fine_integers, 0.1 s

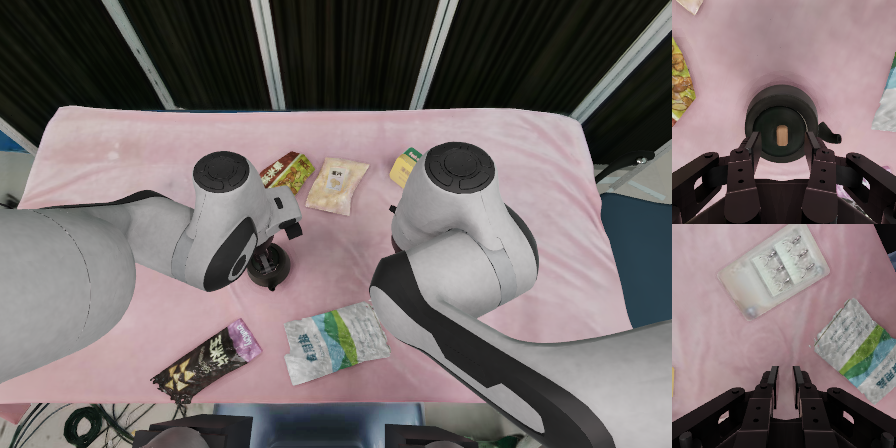R 367 -149 188, 0 1 -100, -87 49 0, 14. L 398 120 101, 0 1 -100, -89 -46 0, 40. Camera 155 -34 851, 39 1 -92, 5 -100 1
36719,-14895,18818,-15812,27084,44,1409,39830,12006,10060,-26758,16367,60,3978

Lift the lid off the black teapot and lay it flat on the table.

36726,-14909,18818,-15810,27085,43,1422,39945,12025,9195,-26719,16536,-3,3971
